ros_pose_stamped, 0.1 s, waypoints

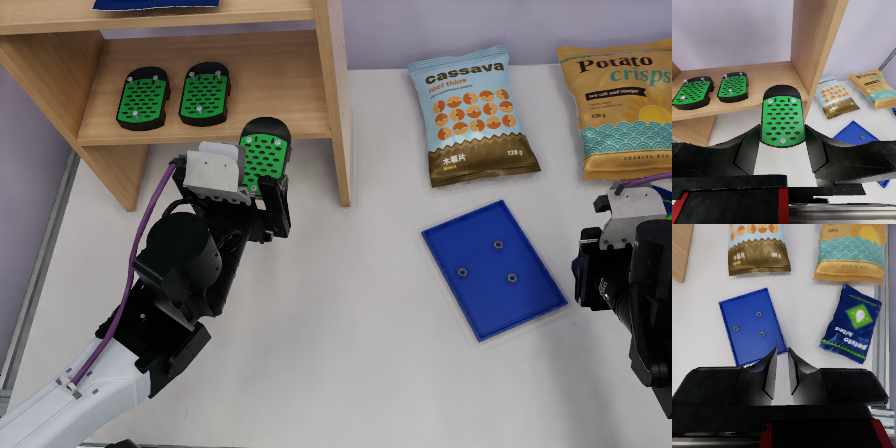R 293 -276 140, 80 8 -59, 10 -100 0, 17. L 360 149 260, 98 -18 -8, -18 -98 1, 65. Camera -14 -12 852, 46 9 -88, 4 -100 -8
right_pose: {position: {x: 0.2933, y: -0.2758, z: 0.1402}, orientation: {x: -0.892, y: -0.045, z: -0.450, w: 0.021}}
right_gripper: {position: 0.0166}
left_pose: {position: {x: 0.3602, y: 0.1488, z: 0.2596}, orientation: {x: 0.732, y: -0.062, z: 0.675, w: 0.066}}
left_gripper: {position: 0.0652}

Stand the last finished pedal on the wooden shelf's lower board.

right_pose: {position: {x: 0.2940, y: -0.2760, z: 0.1398}, orientation: {x: -0.891, y: -0.048, z: -0.450, w: 0.021}}
right_gripper: {position: 0.0158}
left_pose: {position: {x: 0.3631, y: 0.1534, z: 0.2676}, orientation: {x: 0.727, y: -0.046, z: 0.683, w: 0.058}}
left_gripper: {position: 0.0242}
